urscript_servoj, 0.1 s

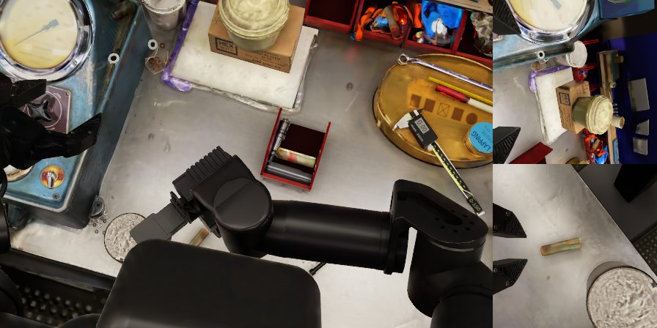R joints -58 -10 100 -101 32 41 80, 278 85 79, 0 1 -100, 59 81 0, 26. L joints 20 7 28 -152 -14 69 -57, 371 319 271, 77 -26 -58, -30 -95 4, 103. Camera 71 -36 1156, 29 8 -95, 27 -96 0
servoj([-1.0049, -0.1766, 1.7413, -1.7550, 0.5633, 0.7229, 1.3932]) # right
rq_move(190) # right
servoj([0.3556, 0.1140, 0.4934, -2.6614, -0.2463, 1.1969, -1.0000]) # left
rq_move(0) # left

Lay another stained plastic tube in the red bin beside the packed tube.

servoj([-1.0128, -0.1098, 1.8165, -1.7373, 0.5809, 0.6168, 1.3779]) # right
rq_move(192) # right
